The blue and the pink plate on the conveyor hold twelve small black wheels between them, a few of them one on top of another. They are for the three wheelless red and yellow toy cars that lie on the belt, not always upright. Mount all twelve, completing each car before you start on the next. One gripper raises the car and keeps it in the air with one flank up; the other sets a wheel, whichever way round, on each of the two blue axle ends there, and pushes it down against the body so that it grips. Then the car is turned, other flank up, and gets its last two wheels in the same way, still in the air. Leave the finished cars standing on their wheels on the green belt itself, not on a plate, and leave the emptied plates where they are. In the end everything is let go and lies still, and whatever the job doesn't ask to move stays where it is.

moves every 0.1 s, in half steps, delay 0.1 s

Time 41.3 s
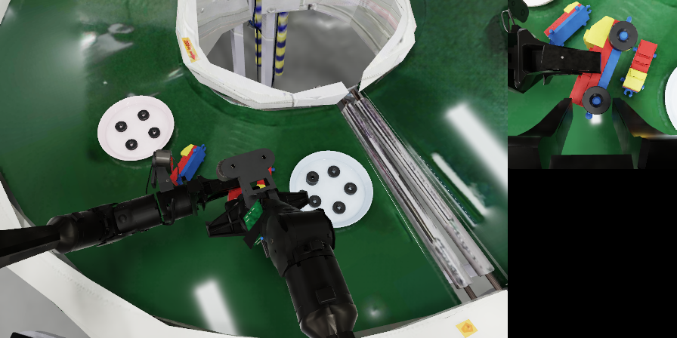C565 R491656303472586543408488463037 L492658320592513537482598511031

R534420482 L498512501
R565454509490536501500 L498512501
R594492534479566500500 L498512501
R615536555475590499500 L498512501
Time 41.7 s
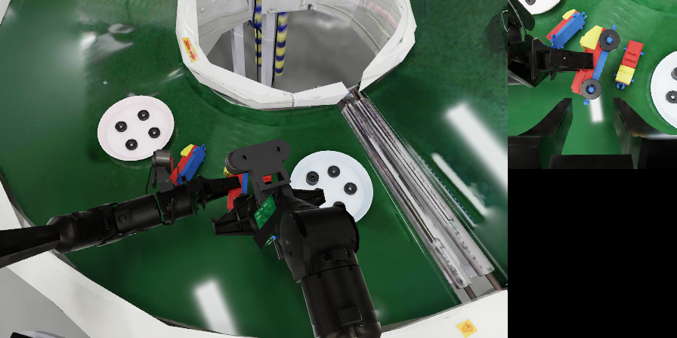C565 R496645301475587544405487472037 L492658320592513537482598511031

R622568566475598499500 L498512501
R613594562476590494500 L498512501
R605606556477580492500 L498510501
R598612546478572489500 L498510501
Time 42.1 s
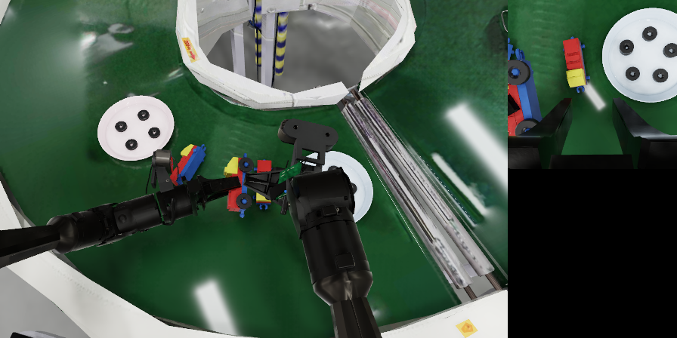C565 R511656311498593537404489524037 L492658320592513537482598511031

R597614537480568487500 L498510501
R586606534488556487500 L498510501
R576596533496544487500 L498510501
R552572523501526489500 L500510500
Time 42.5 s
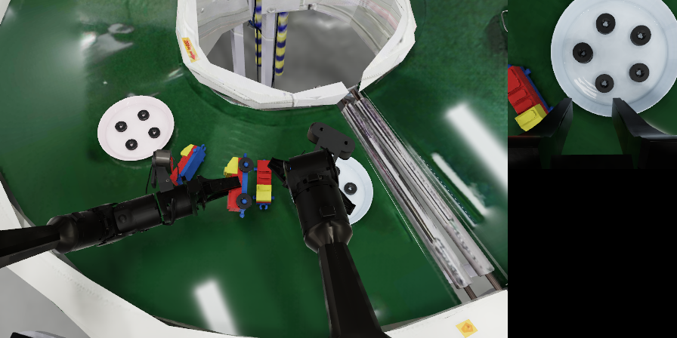C565 R522676318513596524417498556037 L492658320592513537482598511031

R535552513504512491500 L500508500
R525524499500504492500 L500508500
R518506491498502492500 L500506500
R518496491498500492500 L500506500
